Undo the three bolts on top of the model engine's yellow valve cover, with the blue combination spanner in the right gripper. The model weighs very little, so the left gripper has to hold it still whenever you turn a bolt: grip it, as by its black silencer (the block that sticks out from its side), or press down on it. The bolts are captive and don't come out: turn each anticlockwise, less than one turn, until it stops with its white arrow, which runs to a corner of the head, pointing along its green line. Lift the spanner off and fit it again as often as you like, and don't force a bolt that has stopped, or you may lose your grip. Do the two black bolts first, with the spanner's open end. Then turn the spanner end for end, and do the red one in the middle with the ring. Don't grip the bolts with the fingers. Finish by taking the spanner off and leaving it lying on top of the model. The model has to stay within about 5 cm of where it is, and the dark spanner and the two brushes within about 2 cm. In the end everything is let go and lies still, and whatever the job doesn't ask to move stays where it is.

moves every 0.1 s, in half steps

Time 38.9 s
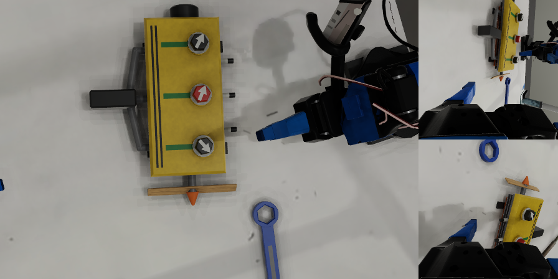C583 R537670254446583484579556524114 L468656241580556522445583489114

R504490493507486498485 L497490501510508507490
R508484488511476493485 L496484501521516521490
R509480484514470490474 L497476503526520525482
R509482484514470490482 L498478506526518525487
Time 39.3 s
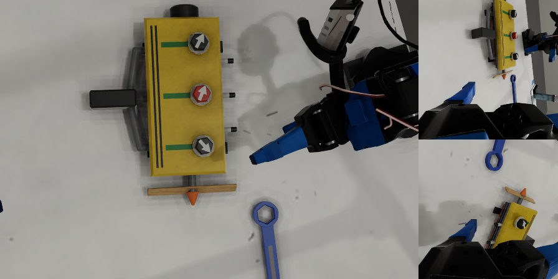C583 R538667252450585482575553539095 L468653241577560523438578503101

R505482483513470492473 L502482507524520524482
R504484482514470490482 L504482508524520524488
R502486482514470490474 L506482508522520524482
R502486482513470492482 L508484509522522524488
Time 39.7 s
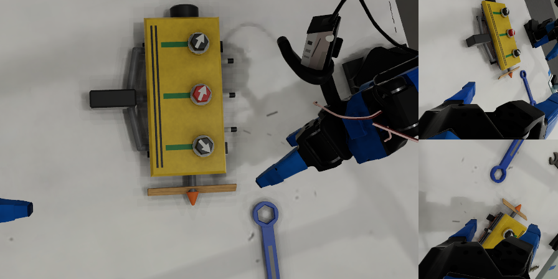C583 R539662248460589480564543563061 L469648243570568524428564528078

R500488479513470492473 L511486512521522526482
R499488477513470492482 L513488512519522525488
R499492477513470492489 L515490513519524525482
R497492476513468492500 L517494514519526525488
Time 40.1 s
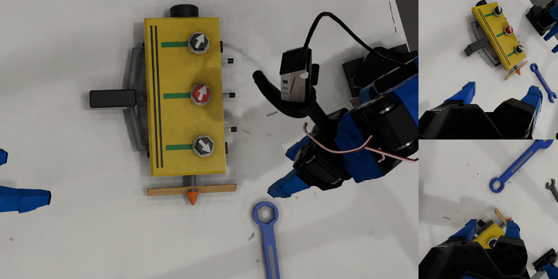C583 R539660243468593480549534581039 L472645246562574524426546548057

R497496476513468492500 L520496517517526524492
R496496473513470492500 L520500517517526524500
R496500473513470492500 L520504517516526524500
R496502472513468493500 L519506519514526523500
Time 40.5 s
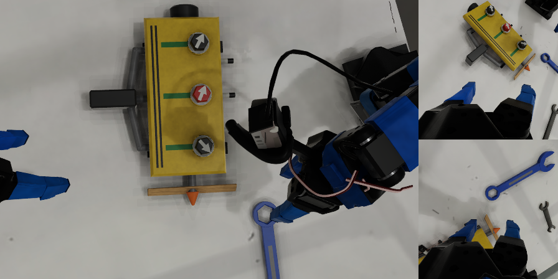C583 R538659237477596483529524593039 L477645250555580524430528566053

R496506472513468493500 L521508521513528525500
R497508470513468492500 L521512521513528525500
R500510468513468492500 L521516521512528523500
R501512471511470493500 L519520521512530523500
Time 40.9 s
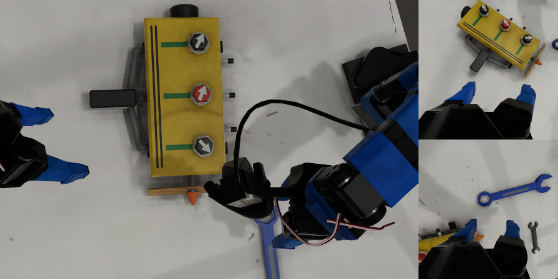C583 R538660231485598486505515599039 L482648254546586523442510581053

R501514469511470493500 L519524521511530524500
R503518470513468492500 L516526522509530524500
R503520470511468493500 L516530522507532523500
R503522470511470493500 L514532521508532521500
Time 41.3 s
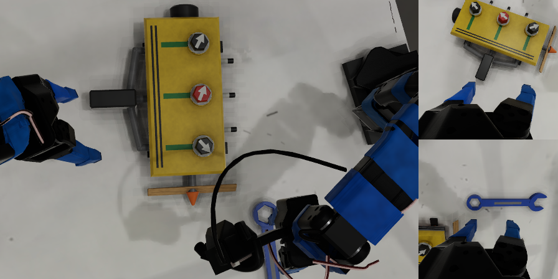C583 R538663224491599491482507598039 L486653259538590520460496592053

R507524473511470493500 L510534520506530521500
R507522477511476493500 L505532516505524518500
R507520483508482494500 L504526514502520515500
R506516487506486495500 L503522509502518513500
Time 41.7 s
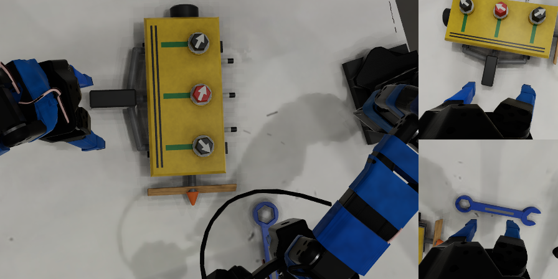C583 R539667220496600495465503594039 L488659262531593519476489596053

R505514491505488497500 L500520506501514511500
R504514493505490497500 L498518506501512509500
R504514495506492495500 L498516506499512508500
R504514493505492497500 L498516506499510508500
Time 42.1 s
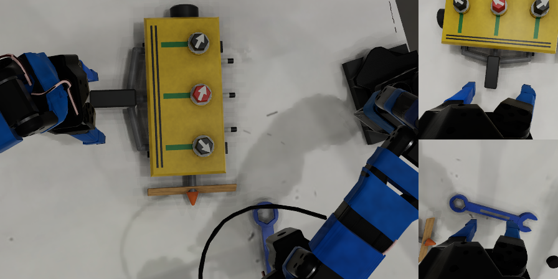C583 R540669218497600497457502590039 L489662263529594518484487598053

R504512493505492497500 L499516504499512508500
R503510497505494497500 L497512503499510508500
R502506501 L496508501498504506500
R501504503 L496504499
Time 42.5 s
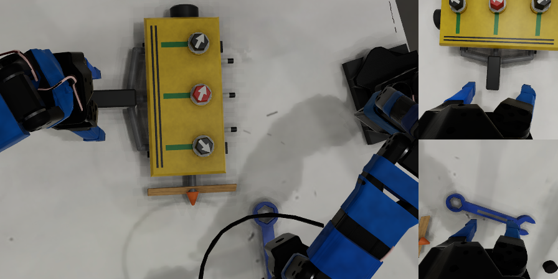C583 R540670216498600498454501589039 L489663264528595517488486598053

R501506503 L494504498
R501506503 L494504498
R501504503 L496504499
L496504499
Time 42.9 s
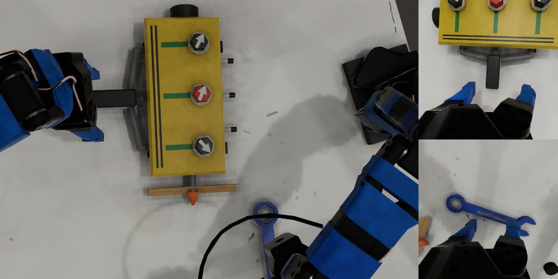C583 R540670217499600499454500589039 L489663264527595517488486598053

hold
hold
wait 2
R500500500500458500500
R500502500500418500500
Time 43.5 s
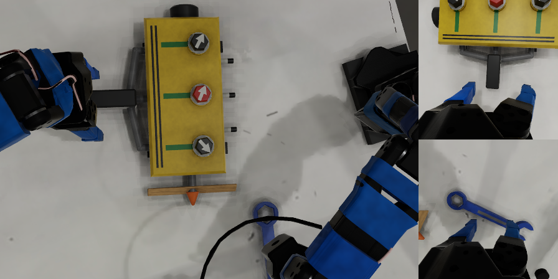C583 R541671217499600499436500577039 L489663264526595517488486598053

R500500500500406500500
R498500499500406500500
R498498499500404500500
R500500500500404500500
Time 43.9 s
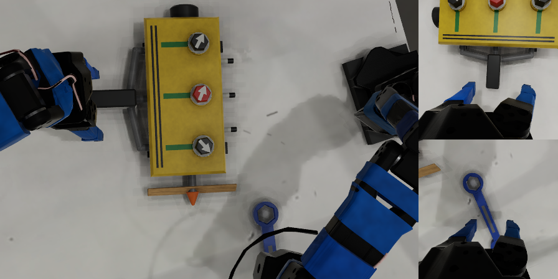C583 R540671217499600499401499515039 L489663264526595517488486598053

R498516499500434500500
R499528497500466500500
R497528497499478502500
R499518497497486501500
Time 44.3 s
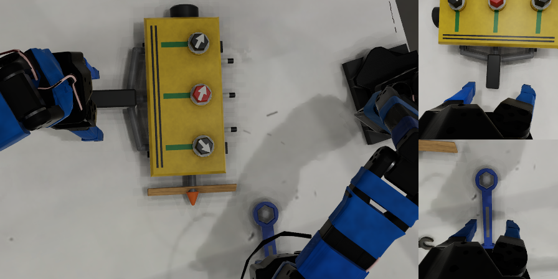C583 R540674216499600499401499489039 L489663264526595517488486598053

R501516498
R499516497
R498516499
R498514499
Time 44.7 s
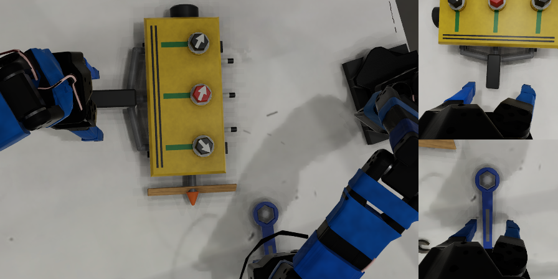C583 R540677216499600499401499487039 L489663264526595517488486598053

R498514499
R500516500
R500512500
R498504499500500500462
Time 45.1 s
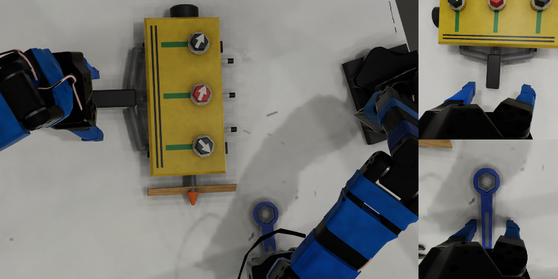C583 R540679216499600499401499487033 L489663264526595517488486598053

R499502497499498502462
R498502499500500500473
R498502499499500502488
R498502499500500500488
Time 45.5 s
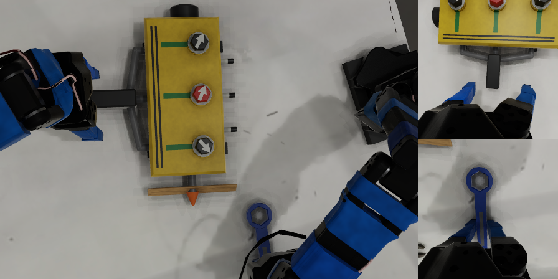C583 R540680216499600499401499487013 L489663264526595517488486598053

R499500497499500502488
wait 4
R497486503500516500490 L506518502499500504500
R496470507500532500490 L509538505496500507500
R497464510500540500490 L511540506
R493460508497540501490 L513528506
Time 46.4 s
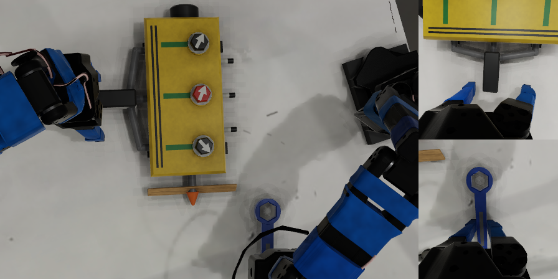C583 R540676217499600500400499506014 L489671264521597513489489599053

R495464509500538500490 L511522504
R494468511500540500490 L508518501
R493468508497540501490 L507514498
R493468508497540501490 L504514493
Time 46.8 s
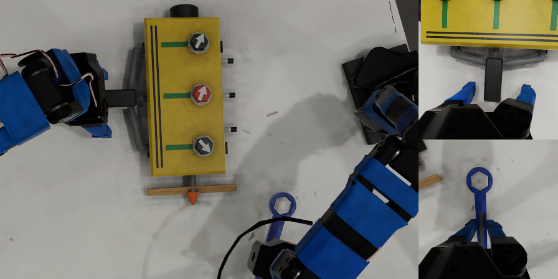C583 R539671219500600501406500533014 L490674265523596515489488599053

R495472509500540500490 L504510489500502500483
R495474509499538502490 L506504489500502500483
R493476508497540501490 L506502489498500499460
R494478511499540502490 L506498489501500498462
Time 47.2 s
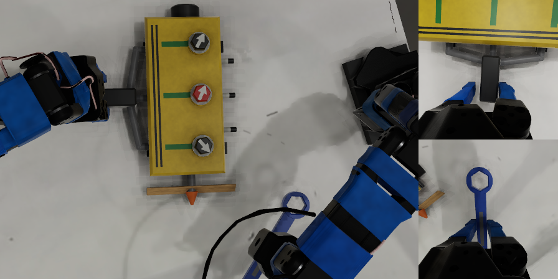C583 R538668221500600501418500558014 L490675264522597514489488599024

R496482511500540500490 L506498489501502498473
R494484511499540502490 L504500495500500500481
R496488511500538500490 L504500495500500500480
R496488511500540500490 L506498495501500498480
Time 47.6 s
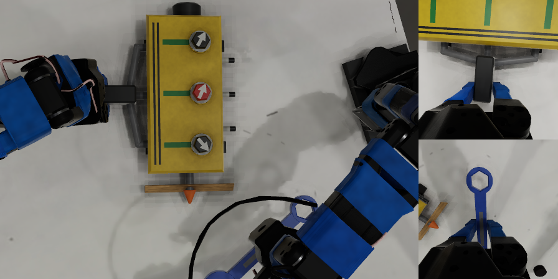C583 R537665222499600499437500578014 L490675264522597514489489599020

R498492512500540500490 L506498495
R496494511500540500490 L503500497
R497494510500540500490 L503500497
R496492511499540502490 L503500497
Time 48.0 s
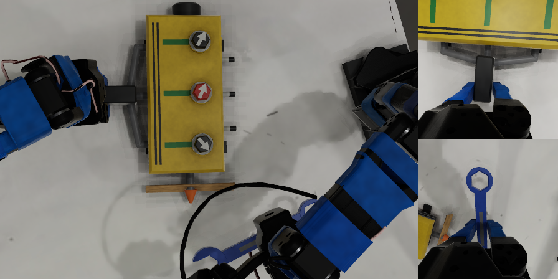C583 R537665224500600501461499592014 L490675264522597514489489599020

R496492511499538502490
R496494511499538502490
R494494511499540502490
R493494508497540501490
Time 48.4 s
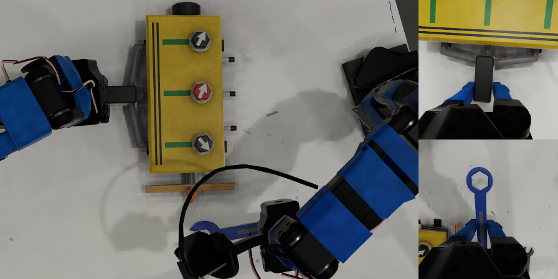C583 R536665226501600501488499599014 L490675264522597514488489599020

R493494508497540501490
R493492508497540501490
R495494509499540502490
R495494509499540502490
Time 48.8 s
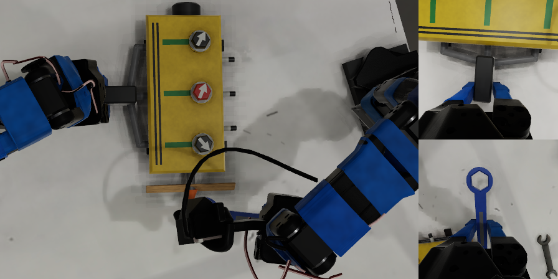C583 R535665228501600502516498599014 L490675264522597514488489599020

R495494509497540501490
R495494509497538503490
R495496509497540501490
R493498508499540502490
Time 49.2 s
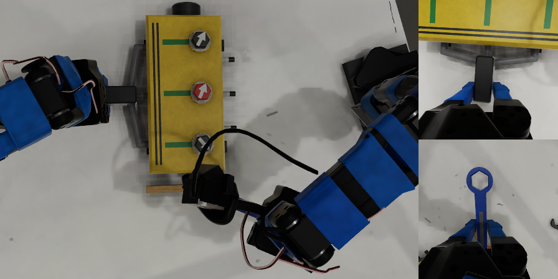C583 R534665229501600501542498591014 L490675264522597514488489599020

R493498508499540502490
R494498511499540502490
R494498511499540504490
R495498509497540503490
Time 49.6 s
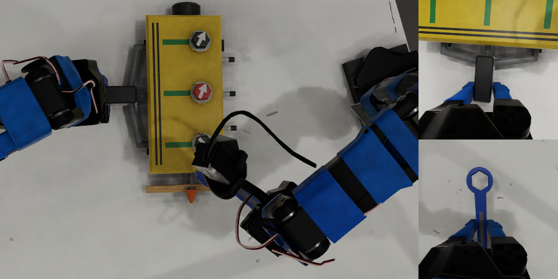C583 R533666231501600501566499575014 L490675264522597514488489599020

R496496505499522502490
R497494501499506502490
R499494502
R501496503
R499496502
R499494502
R499496502
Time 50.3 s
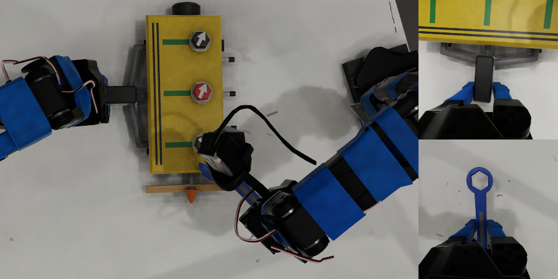C583 R533666231501600501570499571014 L490675264522597514488489599020

hold
hold
hold
R499496502500508500490
R498494506500514500490
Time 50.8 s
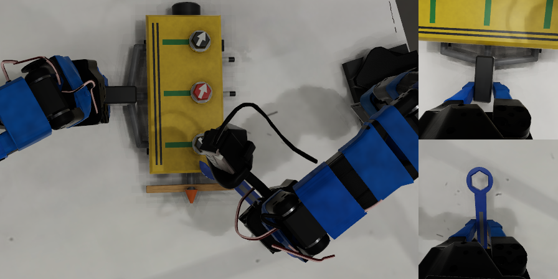C583 R533666232500600500573500569014 L490675264522597514488489599020

R493496510500510500490
R490498512
R489500513
R489502513
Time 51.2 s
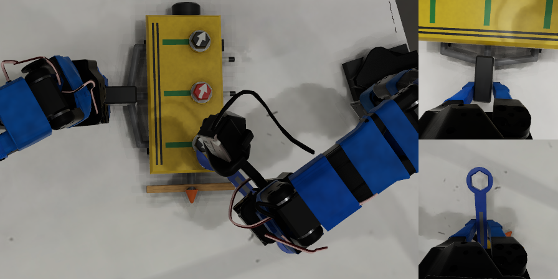C583 R531665234500600500576501565014 L490675263522597514488489599020

R489504513
R491506510
R505504512501482498490
R515504517501466498490
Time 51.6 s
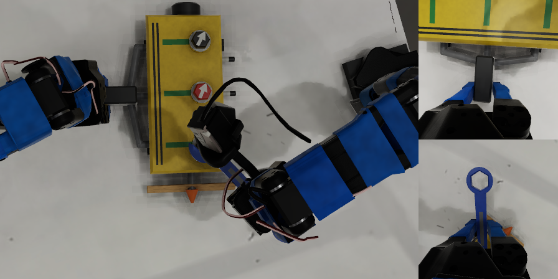C583 R530665236500600500570500571014 L490675263522597514488489599020

R519504519501460498490
R515502517500462500490
R515502519500462500490
R515502519500462500490
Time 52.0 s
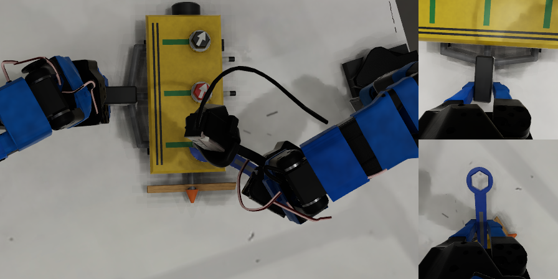C583 R533665240500600500547500588014 L490675263522597514488489599020

R514502521500462500490
R514504521501460498490
R510502522501460498490
R509502524500462500490
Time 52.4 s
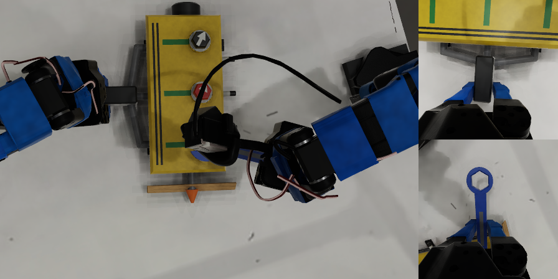C583 R536665245499600500521500598014 L490675263522597514488489599020

R507502523500462500490
R505502523500462500490
R503502524500462500490
R503502524500460500490
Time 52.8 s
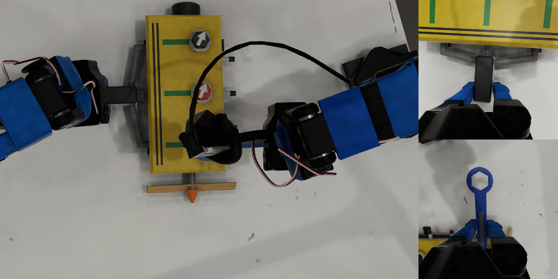C583 R537666250500600500493500600014 L490675263522597514488489599020

R501502523500462500490
R498500525500462500490
R495500523500462500490
R495500523500460500490
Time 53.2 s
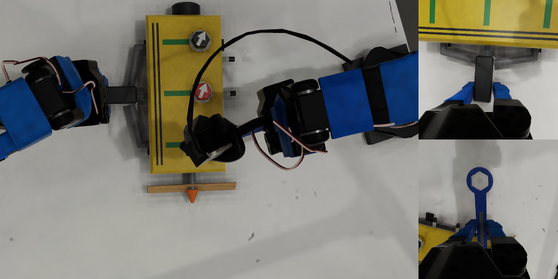C583 R536666256500600500465500594014 L490675263522597514488489599020

R507500504500492500490
R517500485501526498490
R526496479500538500490
R530496478500536500490
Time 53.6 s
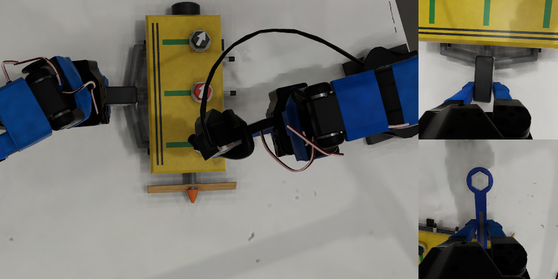C583 R539665253497600500481500598014 L490675263522597514489489599020

R524498472501534498490
R512500468501534498490
R504502468501536498490
R500502468501536496490
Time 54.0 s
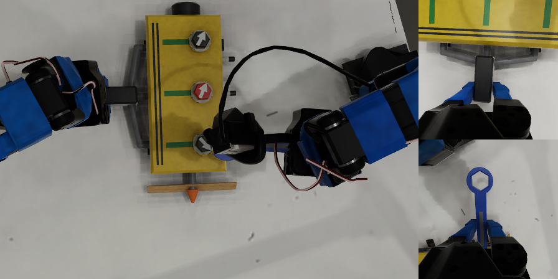C583 R542665247499600500509500600014 L490675263522597514489489599020

R494500467501534498490
R491500468500534500490
R489500469500536500490
R485500468500536500490
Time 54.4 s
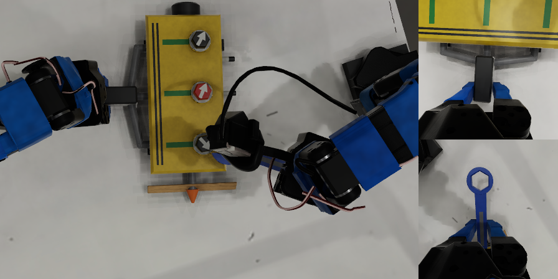C583 R540665241501600501537499593014 L490675263522597514489489599020

R483500467499536502490
R482500469499536502490
R489500482499520502490
R488500484499516502490
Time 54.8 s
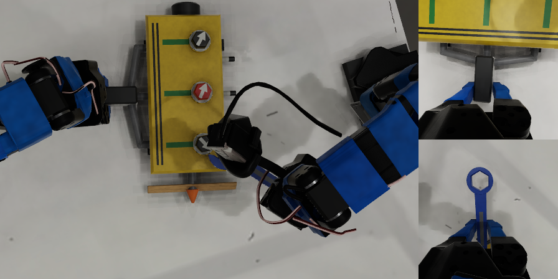C583 R538665237501600501556499583014 L490675263522597514489489599020

R487500481500522500490
R487500481500520500490
R493500489500510500490
R494502492500510500490
